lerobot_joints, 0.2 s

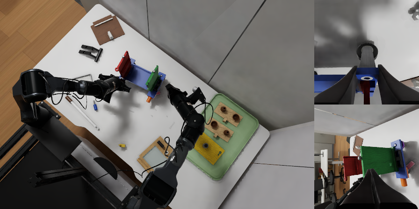R joints 5 109 -84 64 54 -20, 451 -100 251, 34 78 -53, 3 -57 -82, 0. L joints -37 115 -58 56 29 82, 371 140 61, 51 12 -85, -23 97 0, 30. Camera 204 -239 1191, 16 14 -98, 64 -77 0
{"right_j1.pos": 4.8, "right_j2.pos": 109.3, "right_j3.pos": -83.6, "right_j4.pos": 64.3, "right_j5.pos": 53.5, "right_j6.pos": -20.4, "right_grip.pos": 0, "left_j1.pos": -36.7, "left_j2.pos": 115.1, "left_j3.pos": -58.0, "left_j4.pos": 56.4, "left_j5.pos": 28.8, "left_j6.pos": 81.8, "left_grip.pos": 30}

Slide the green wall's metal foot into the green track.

{"right_j1.pos": 4.8, "right_j2.pos": 109.3, "right_j3.pos": -83.6, "right_j4.pos": 64.3, "right_j5.pos": 53.5, "right_j6.pos": -20.4, "right_grip.pos": 0, "left_j1.pos": -36.2, "left_j2.pos": 114.7, "left_j3.pos": -57.2, "left_j4.pos": 57.5, "left_j5.pos": 26.5, "left_j6.pos": 84.1, "left_grip.pos": 0}
